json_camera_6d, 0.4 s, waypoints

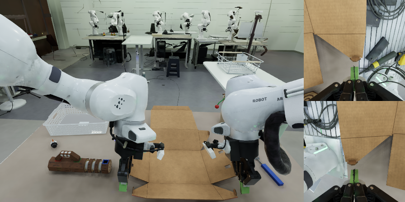R 284 272 519, 6 99 10, 3 -11 99, 0. L -87 266 523, -10 99 10, -1 10 -99, 0. Camera 540, 1 -88 -47
{"right": {"position": [0.284, 0.272, 0.519], "rotation": [-0.998, 0.058, 0.033, 0.027, -0.105, 0.994], "gripper": 0.000}, "left": {"position": [-0.087, 0.266, 0.523], "rotation": [0.994, 0.105, -0.001, -0.012, 0.101, -0.995], "gripper": 0.000}}

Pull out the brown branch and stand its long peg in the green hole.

{"right": {"position": [0.212, 0.233, 0.530], "rotation": [-0.959, -0.106, 0.263, 0.274, -0.105, 0.956], "gripper": 0.000}, "left": {"position": [-0.165, 0.206, 0.541], "rotation": [0.996, 0.088, -0.007, -0.027, 0.227, -0.974], "gripper": 0.040}}
